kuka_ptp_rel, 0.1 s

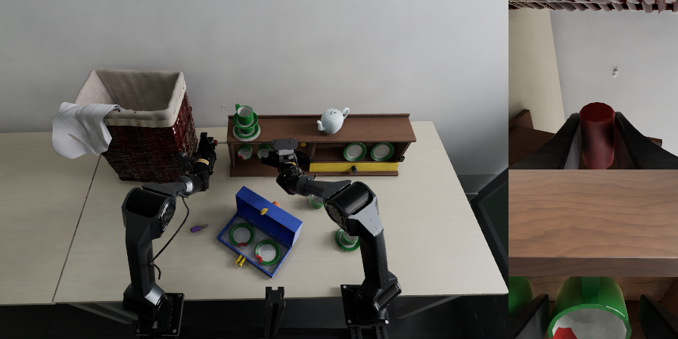R joints 34 123 -71 70 -35 -49, 500 -103 119, 88 -6 -47, -6 -100 1, 65. L joints -21 119 -62 -23 -34 -77, 527 162 150, 95 -9 -31, 31 -2 95, 23. Camera -158 4 998, 55 0 -83, -3 -100 -3

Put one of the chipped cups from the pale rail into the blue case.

R: PTP_REL {A1 0.06, A2 -0.04, A3 0.04, A4 0.04, A5 -0.01, A6 -0.05}
R: GRIP(63.8)
L: PTP_REL {A1 0.14, A2 -0.03, A3 0.06, A4 0.69, A5 0.08, A6 -0.44}
L: GRIP(12.2)
